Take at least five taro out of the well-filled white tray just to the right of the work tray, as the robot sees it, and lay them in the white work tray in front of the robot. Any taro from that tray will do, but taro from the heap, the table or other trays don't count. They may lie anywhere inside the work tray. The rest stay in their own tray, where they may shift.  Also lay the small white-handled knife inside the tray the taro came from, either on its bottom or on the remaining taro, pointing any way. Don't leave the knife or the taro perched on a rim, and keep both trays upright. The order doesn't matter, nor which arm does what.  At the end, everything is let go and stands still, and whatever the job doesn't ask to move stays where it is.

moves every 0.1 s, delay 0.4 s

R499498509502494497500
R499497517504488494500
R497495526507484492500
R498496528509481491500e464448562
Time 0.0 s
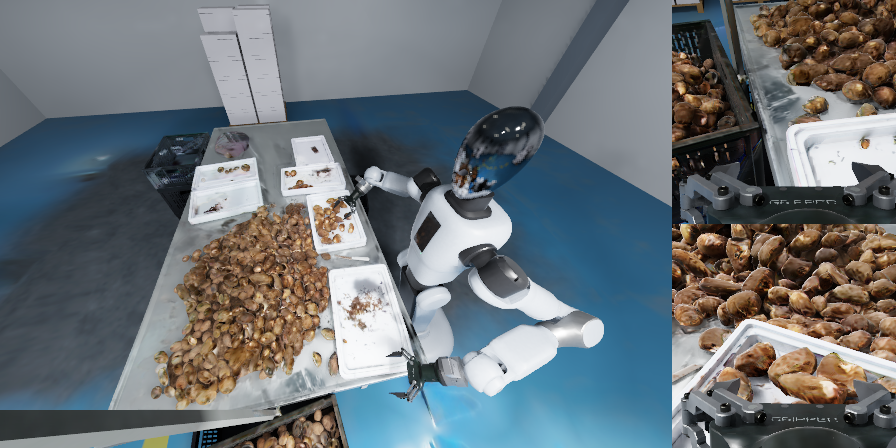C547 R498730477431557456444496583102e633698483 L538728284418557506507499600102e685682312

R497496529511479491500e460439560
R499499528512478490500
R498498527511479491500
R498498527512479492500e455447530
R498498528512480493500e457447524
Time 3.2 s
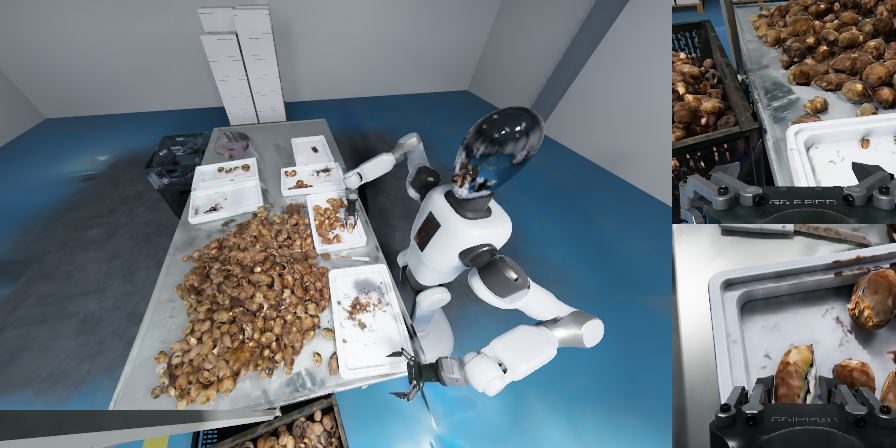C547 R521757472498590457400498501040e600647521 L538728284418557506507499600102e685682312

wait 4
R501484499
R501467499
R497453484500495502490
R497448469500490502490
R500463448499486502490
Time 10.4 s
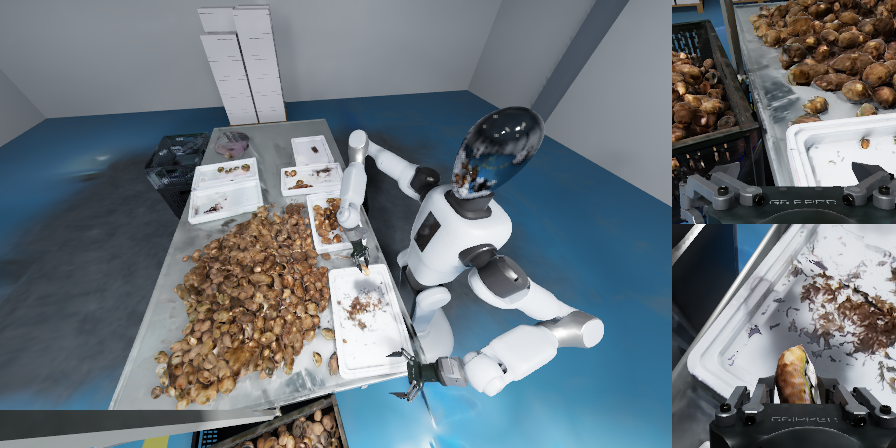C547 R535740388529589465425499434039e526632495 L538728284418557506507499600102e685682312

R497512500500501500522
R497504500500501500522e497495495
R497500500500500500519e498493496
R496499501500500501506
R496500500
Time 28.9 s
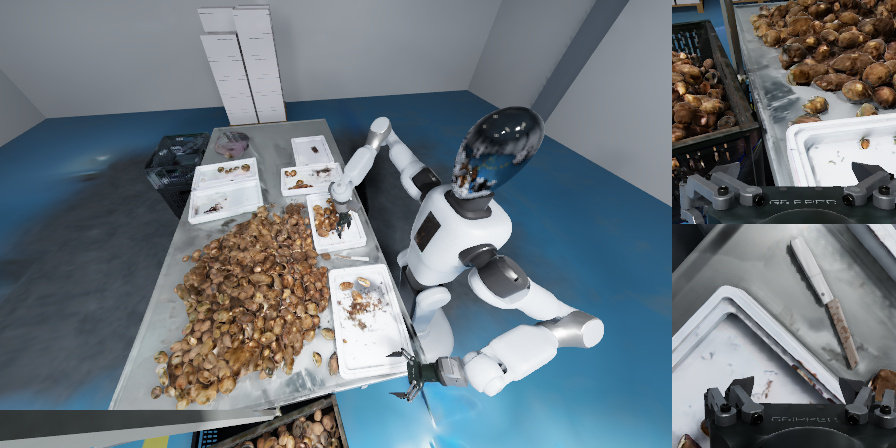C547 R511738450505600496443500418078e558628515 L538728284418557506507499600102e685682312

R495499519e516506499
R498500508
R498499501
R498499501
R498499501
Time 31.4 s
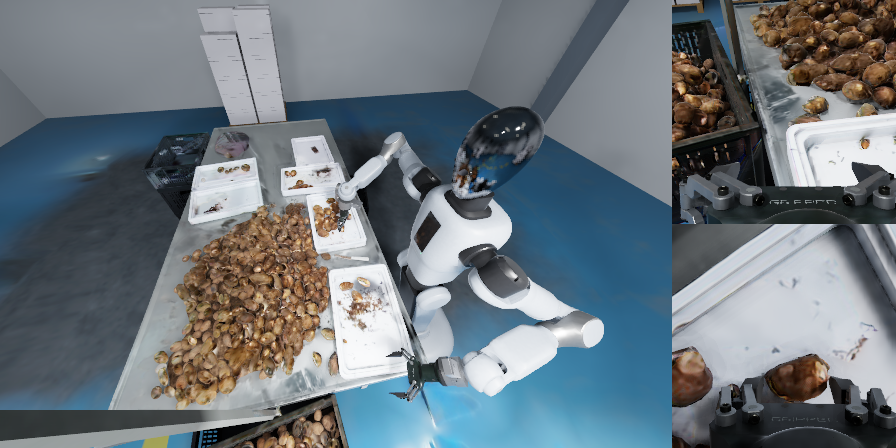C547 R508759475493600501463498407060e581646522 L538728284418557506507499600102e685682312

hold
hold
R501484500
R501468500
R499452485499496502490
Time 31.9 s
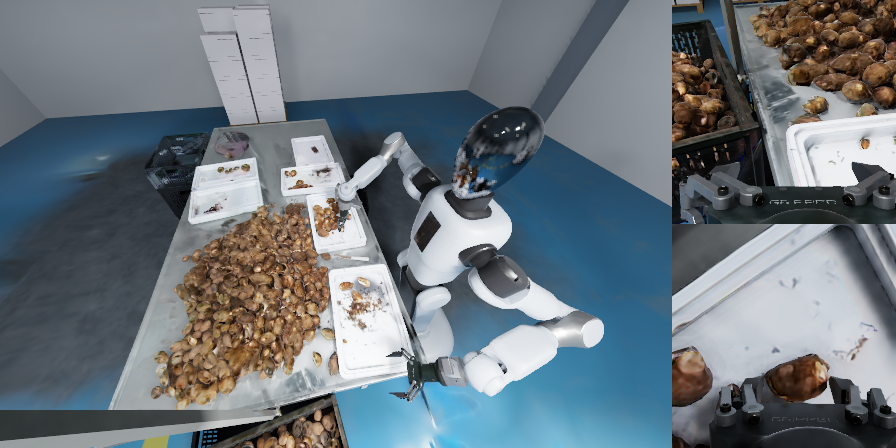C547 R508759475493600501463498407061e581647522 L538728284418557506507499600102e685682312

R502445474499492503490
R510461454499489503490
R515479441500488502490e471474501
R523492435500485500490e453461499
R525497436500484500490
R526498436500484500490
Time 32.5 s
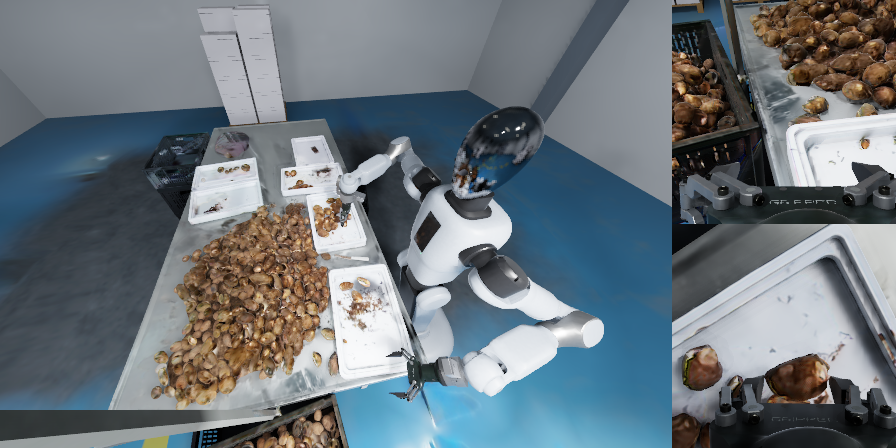C547 R512742470494600501468499405061e585651521 L538728284418557506507499600102e685682312

R526498437501483500490
R528499437501482500490e412452453
R526499437501482500490e414461440
R526499439501482500490
R525499437500482500490
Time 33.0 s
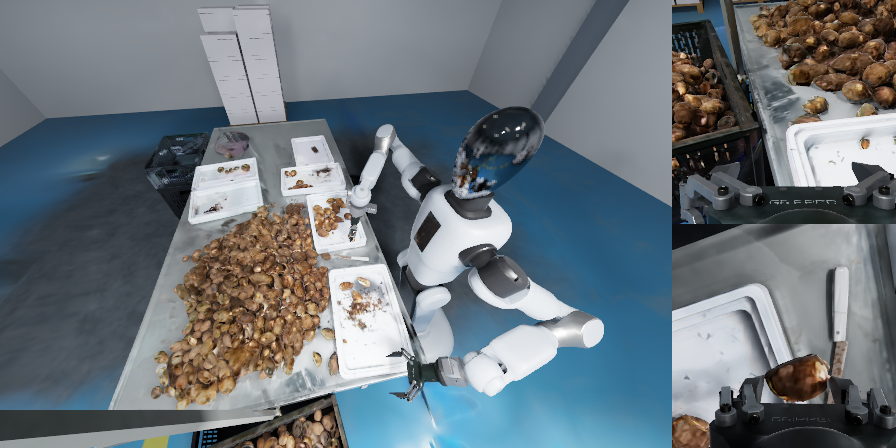C547 R521738438493600498490498401061e560634516 L538728284418557506507499600102e685682312

R525498437500483500490
R524498436500484500490
R522499436500485501490
R522499435500486501490
R521503438500488500490
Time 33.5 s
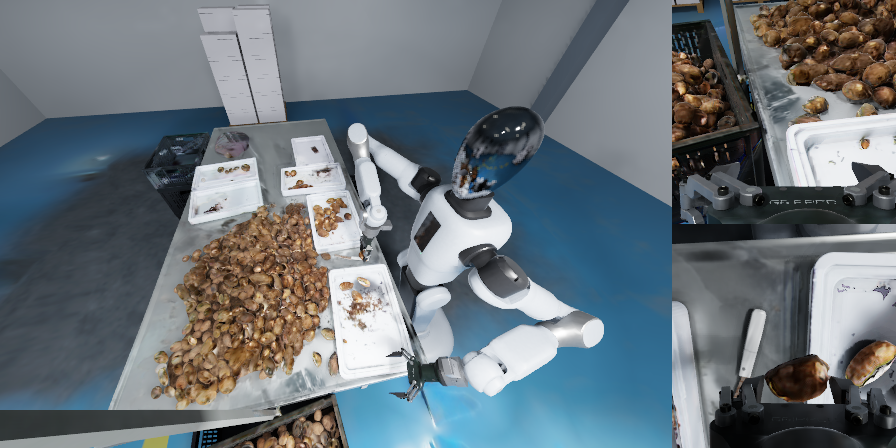C547 R534738407494600497518498402061e521620485 L538728284418557506507499600102e685682312

R519508441499490501490
R513521458499493501490
R509532472500495500490e495535463
R504535489e497536481
R503532496
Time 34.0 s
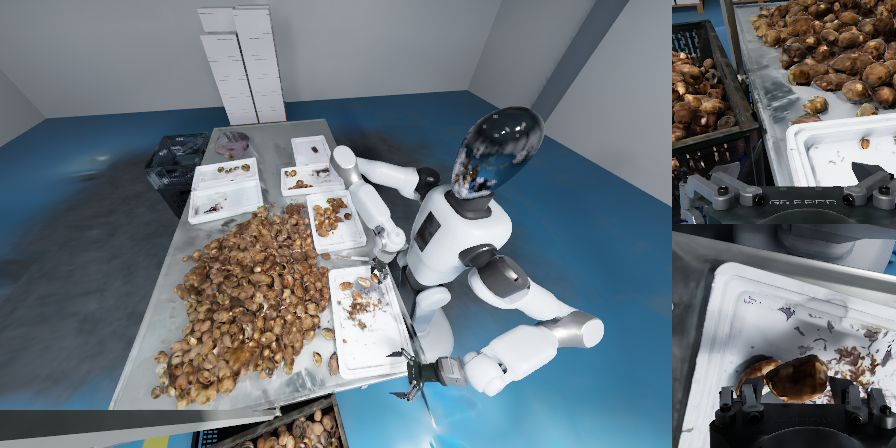C547 R546739376494600496540499408061e503624445 L538728284418557506507499600102e685682312

R500524500
R498518501
R498509501500500501522
R498503501500500501522e500505501
R499500500500499500519e500503502
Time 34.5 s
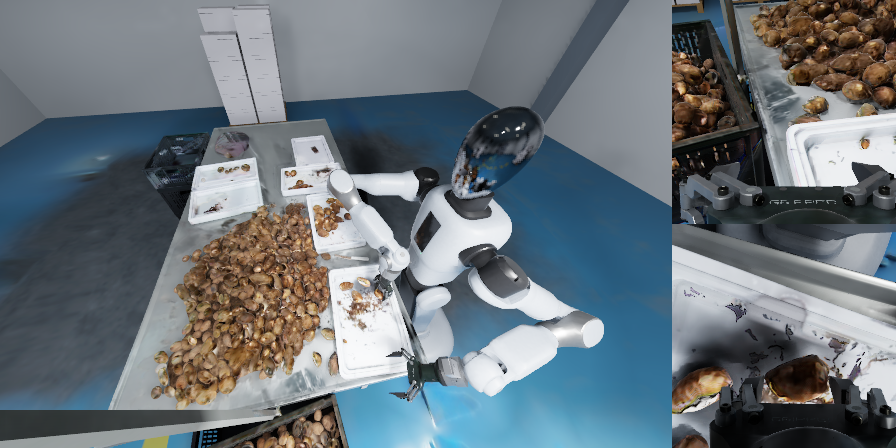C547 R550753365495600495545498411061e501637429 L538728284418557506507499600102e685682312

R500499500500499500506
R498498499
R498499499
hold
hold
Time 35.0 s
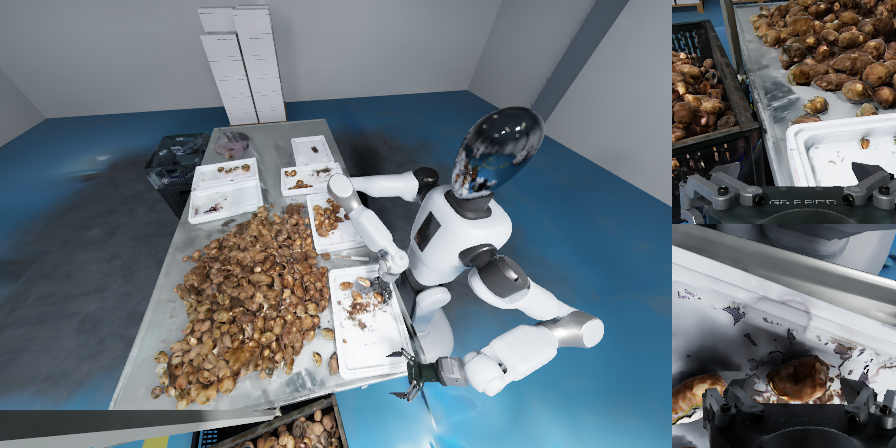C547 R550757366495600495545498411081e501640429 L538728284418557506507499600102e685682312

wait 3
R501482502
R502465504
R499462520500510498500
R497468538501520496500
R495482547502524494500
R495492546501525494500
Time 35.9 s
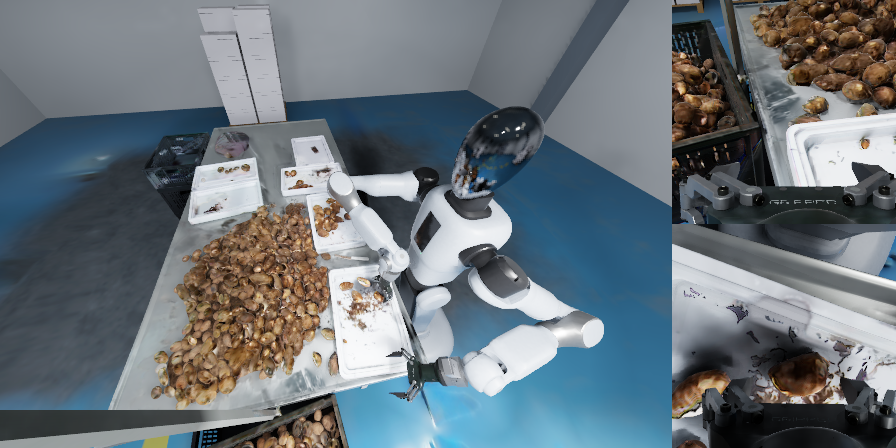C547 R550752366494600496545499411081e501638432 L538728284418557506507499600102e685682312

R495498545501526494500e516495565
R496500545501526494500e522495565
R494501542500527494500
R496501541499527493500
R497501539498527494500
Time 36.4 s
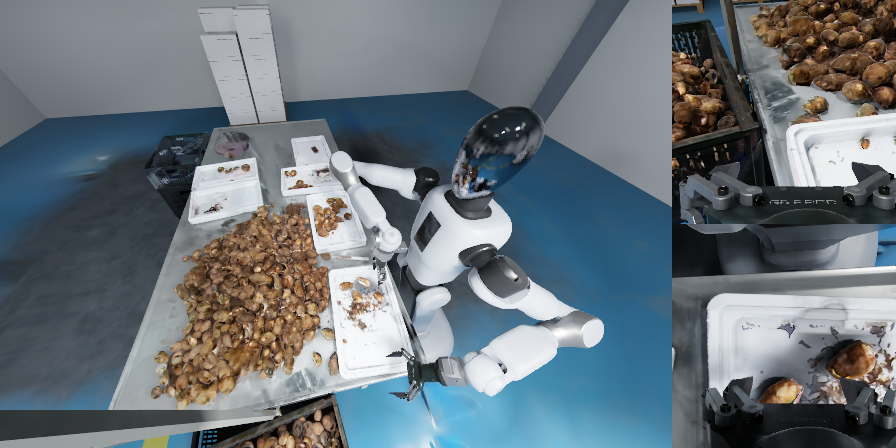C547 R547741384501600498510498401081e505633457 L538728284418557506507499600102e685682312

R497501538498527494500
R498500537498527494500
R496500535497527494500
R497501534496527494500
R496501534496527495500
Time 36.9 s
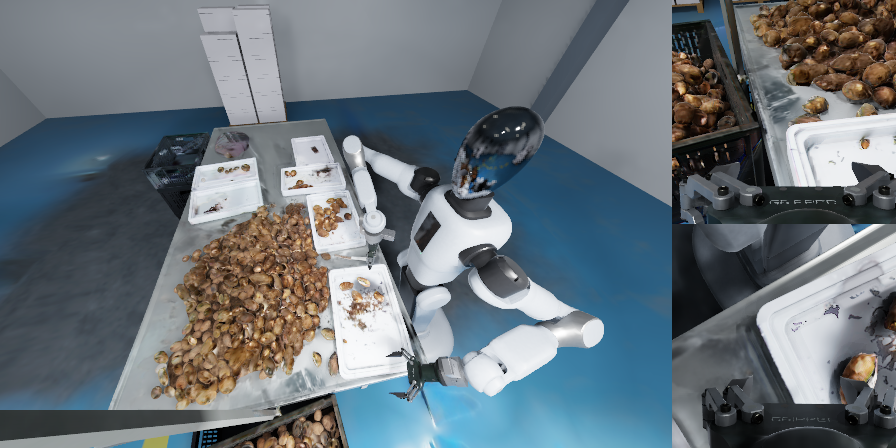C547 R544741404510599494464497407081e522634490 L538728284418557506507499600102e685682312

R496501534496527495500
R496501533496528495500
R495501533495528496496
R495501533495527497500
R495501533495528497500
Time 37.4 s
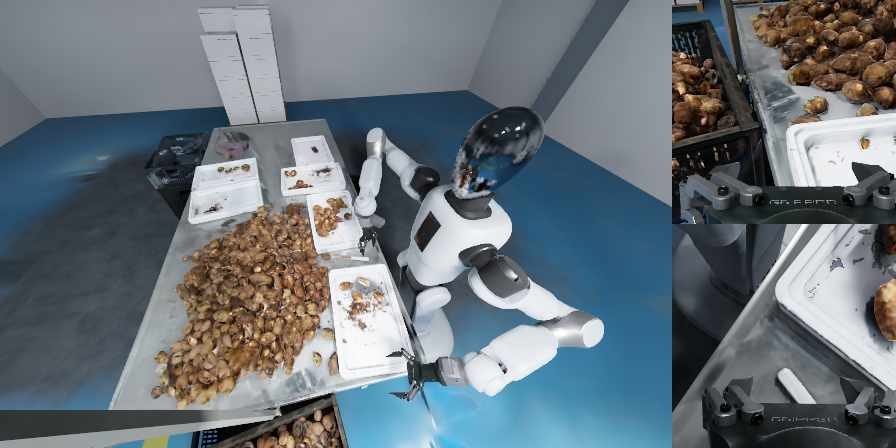C547 R542741421513597482426498433081e556638515 L538728284418557506507499600102e685682312

R494501533494528498500
R494501533494527499500
R495501534494527499500
R494501535494528500500
R494501536494528500500
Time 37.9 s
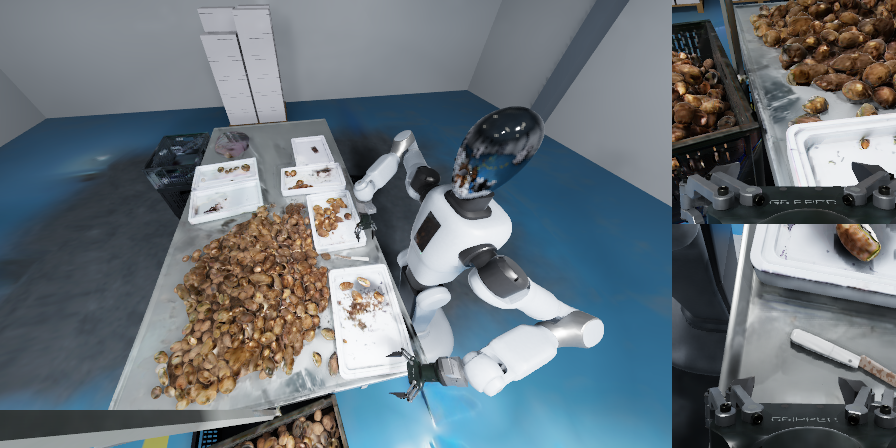C547 R539741437507594468403499475078e594645521 L538728284418557506507499600102e685682312

R495501536494527500500
R494501537495527501500e546515473
R493501538495528502500e543516471
R493500537494528503500
R494501541495527503500
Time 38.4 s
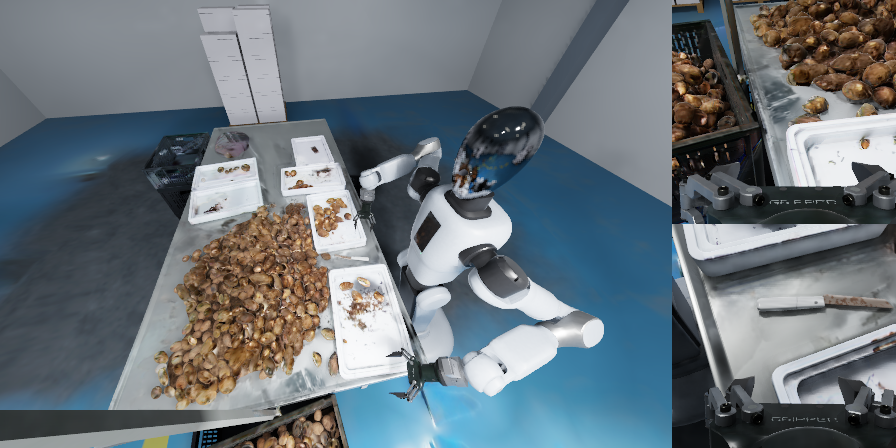C547 R536741453490590458402499521078e625651513 L538728284418557506507499600102e685682312

R494501541496527503500
R493501543496528503495
R493501544496527504495
R493502548496526505500
R494502550497526505500
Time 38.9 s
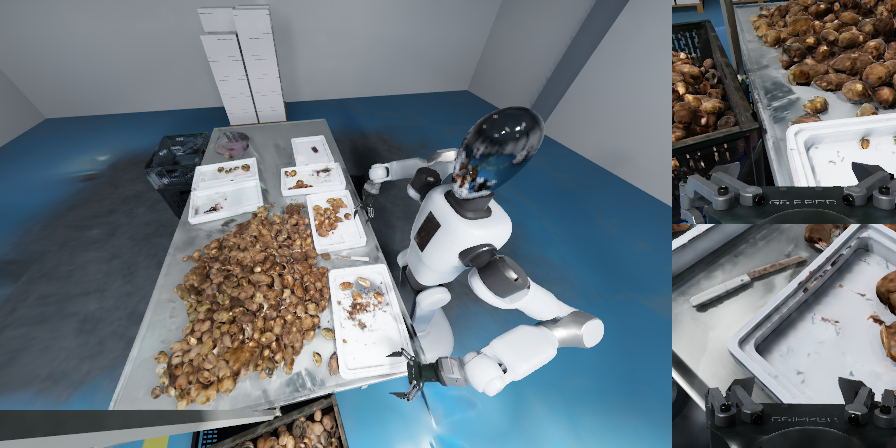C547 R532741473466585461423499564078e644658499 L538728284418557506507499600102e685682312

R495502544498522504500e508508487
R495501535498517503500e504502494
R500502520499509500500
R501501508499503500500
hold
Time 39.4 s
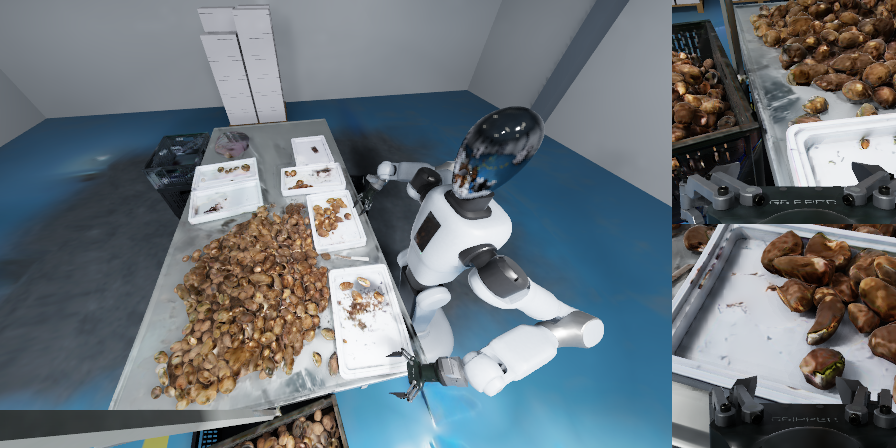C547 R527741496444580476459499591073e653666487 L538728284418557506507499600102e685682312

hold
hold
hold
R495507495
R489515490
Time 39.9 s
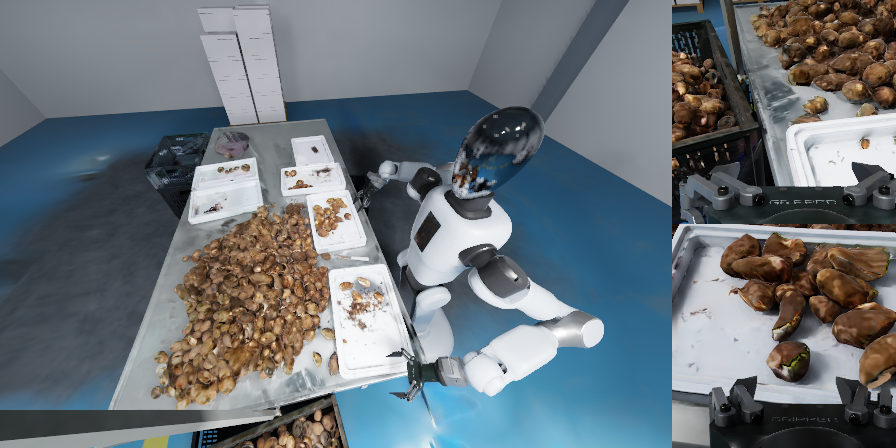C547 R527742503441579482470499595073e654667486 L538728284418557506507499600102e685682312

R484524487
R481528488e484505516
R482527490e483501518
R486525491
R489519494
R492513496
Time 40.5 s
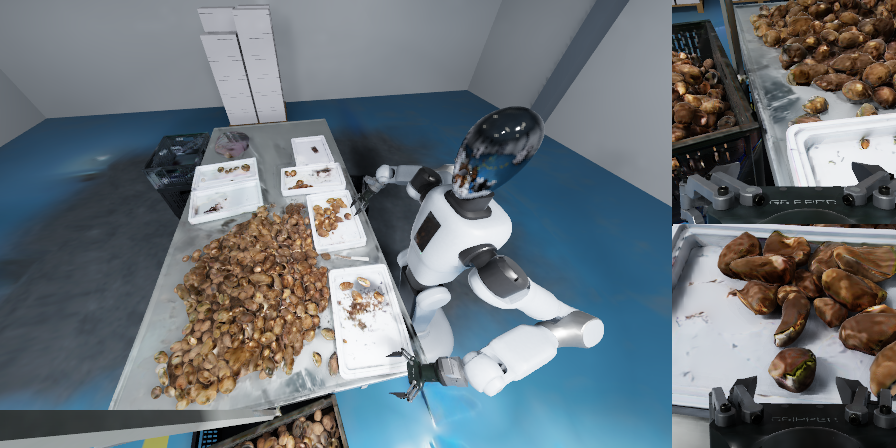C547 R521748500440578482470499596073e651671487 L538728284418557506507499600102e685682312

R496507498500499500460e494496508
R499504499501499500460e497493507
R503503500501499499460
R503503499500500499460
R503503499500500499460
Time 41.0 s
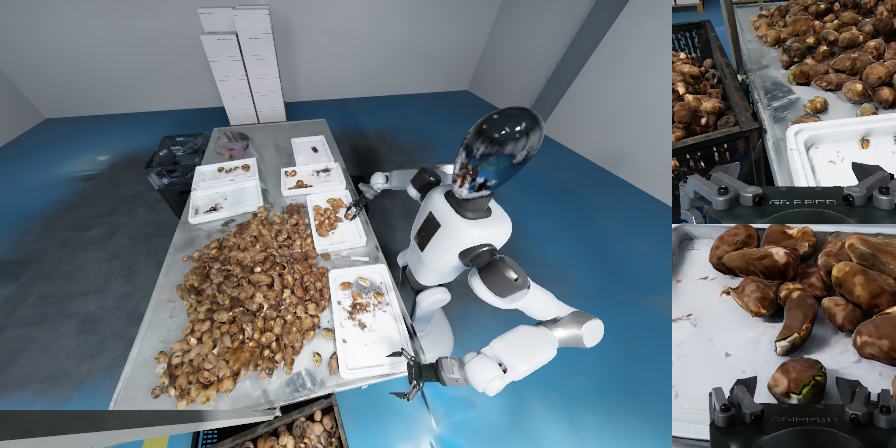C547 R515756497440578481470500595068e645673492 L538728284418557506507499600102e685682312

R503503500500500499460
R503503500
R502502499
R502502499
R502502500
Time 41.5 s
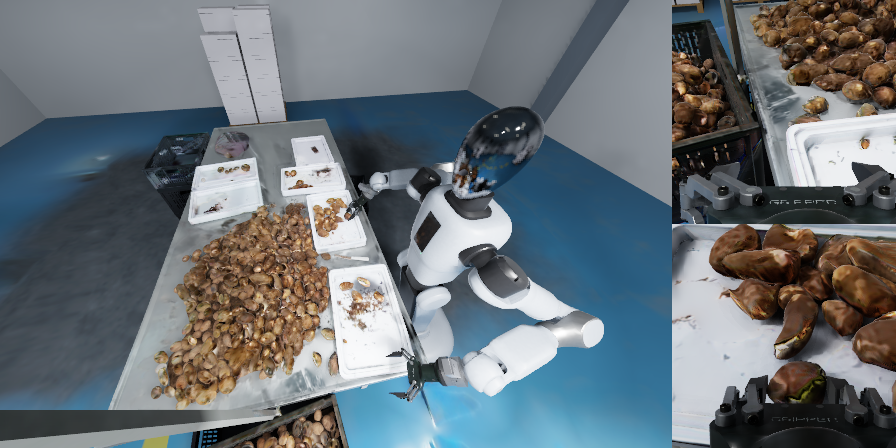C547 R514757497440578482469499595053e645671494 L538728284418557506507499600102e685682312

R502502500
R502502500
R502502500
R502502500
R502502500
R502502500
R502502500
R502502500
R502502500
R502486499
R502471499
R498452489500494501490
R497443478501487502490e501461515
R499457459501483503490e498461516
R503477443501481502490
R505489432500479501490
R505492431500477502490
R506494430499476502490e477484521
